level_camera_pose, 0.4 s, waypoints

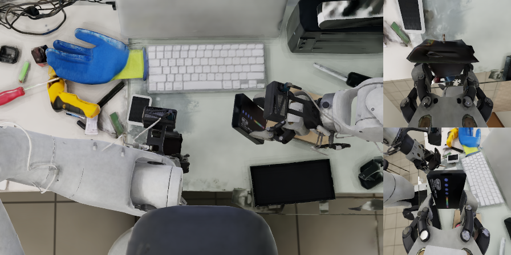R 131 1005 197, -84 55 5, 15 15 98, 65. L -56 1111 130, 5 94 33, 99 -1 -11, 74. Camera 1166, 0 98 17, 100 0 0
R533751299416555505515515598065 L486778282505594533599499489074

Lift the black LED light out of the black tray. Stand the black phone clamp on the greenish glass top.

R529750303409540510520521596025 L495782284498594535600500507034
